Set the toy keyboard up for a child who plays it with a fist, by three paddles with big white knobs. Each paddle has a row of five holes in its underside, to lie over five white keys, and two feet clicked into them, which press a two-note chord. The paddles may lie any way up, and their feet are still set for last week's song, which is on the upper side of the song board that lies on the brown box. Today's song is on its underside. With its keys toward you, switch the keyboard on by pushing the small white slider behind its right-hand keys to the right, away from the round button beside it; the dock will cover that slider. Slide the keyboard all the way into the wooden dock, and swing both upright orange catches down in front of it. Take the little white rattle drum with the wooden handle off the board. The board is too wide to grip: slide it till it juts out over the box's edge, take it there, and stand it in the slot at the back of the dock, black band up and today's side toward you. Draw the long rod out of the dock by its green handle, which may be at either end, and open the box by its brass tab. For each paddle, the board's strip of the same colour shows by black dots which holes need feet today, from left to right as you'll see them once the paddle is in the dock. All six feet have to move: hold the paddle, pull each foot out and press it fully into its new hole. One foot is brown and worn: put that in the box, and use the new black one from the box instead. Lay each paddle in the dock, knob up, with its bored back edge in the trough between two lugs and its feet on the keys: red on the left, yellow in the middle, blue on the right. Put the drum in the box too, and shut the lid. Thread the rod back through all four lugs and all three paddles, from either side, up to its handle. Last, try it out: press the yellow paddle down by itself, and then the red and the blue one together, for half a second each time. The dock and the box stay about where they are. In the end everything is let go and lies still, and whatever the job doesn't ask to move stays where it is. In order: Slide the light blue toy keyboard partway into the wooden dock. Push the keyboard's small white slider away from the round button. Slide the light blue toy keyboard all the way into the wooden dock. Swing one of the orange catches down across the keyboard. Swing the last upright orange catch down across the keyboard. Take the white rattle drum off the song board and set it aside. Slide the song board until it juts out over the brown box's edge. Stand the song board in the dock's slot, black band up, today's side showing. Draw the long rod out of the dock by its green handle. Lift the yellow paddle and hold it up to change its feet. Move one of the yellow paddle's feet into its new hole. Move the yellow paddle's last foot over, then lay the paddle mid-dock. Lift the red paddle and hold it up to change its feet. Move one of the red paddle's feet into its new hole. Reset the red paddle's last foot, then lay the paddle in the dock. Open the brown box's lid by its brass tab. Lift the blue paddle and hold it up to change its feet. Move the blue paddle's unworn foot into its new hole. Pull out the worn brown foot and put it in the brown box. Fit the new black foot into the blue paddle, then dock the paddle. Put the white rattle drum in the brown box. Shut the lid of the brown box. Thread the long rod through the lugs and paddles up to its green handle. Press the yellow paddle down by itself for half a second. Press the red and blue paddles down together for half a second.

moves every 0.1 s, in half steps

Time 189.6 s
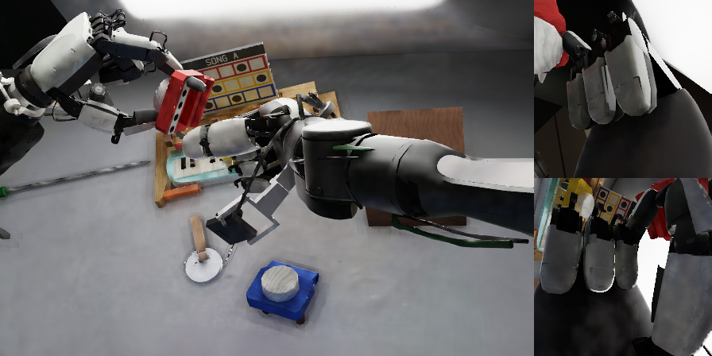C551 R448632368415472544485432428010 L440625382584525451551432553042

R496496503
R496496503
R496496503
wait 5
R494498503
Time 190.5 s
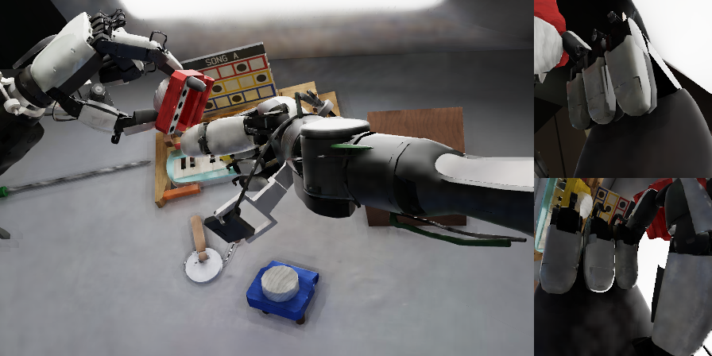C551 R447632369415472544485432428010 L440625382584525451551432553042

R489498508
R482494511
R478494512
R476492512
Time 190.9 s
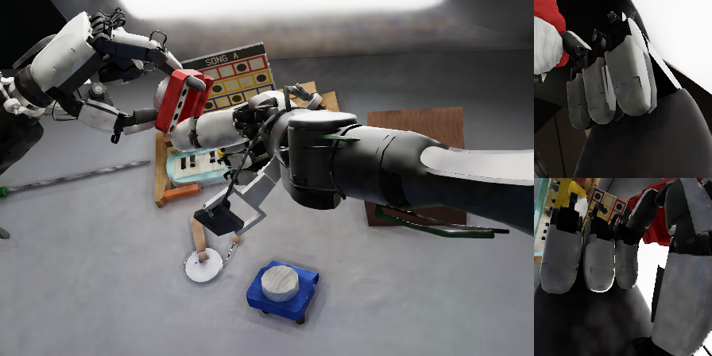C551 R445631371415472544485432428010 L440625382584525452551432553042

R480494512
R481492509
R487494504 L501500496
R490496502 L503500495
